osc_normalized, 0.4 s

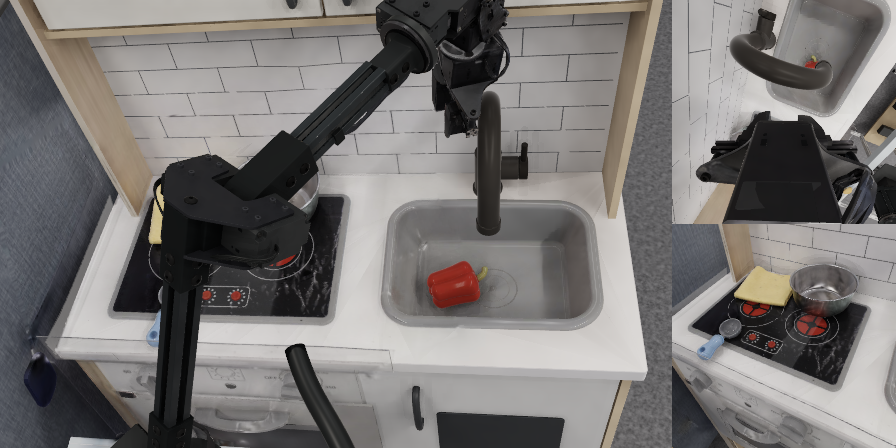R 358 -214 281, 15 12 -98, -92 -34 -18, 28. Camera -195 -258 794, 61 20 -76, 15 -98 -15

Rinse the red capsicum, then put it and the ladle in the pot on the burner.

[-0.014, 0.281, -0.060, -0.024, 0.037, 0.081, -0.06]
